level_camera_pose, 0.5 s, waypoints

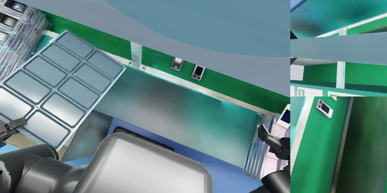R 470 588 26, 8 60 80, 99 0 -10, 107. L -424 561 31, 78 28 56, 24 -96 15, 16. Camera 850, 0 98 22, 100 0 0
R617647256508560580599500490107 L394640258578528556524404515016

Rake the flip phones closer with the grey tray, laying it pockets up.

R618647256508560580599500490107 L399660285574510567507401507000
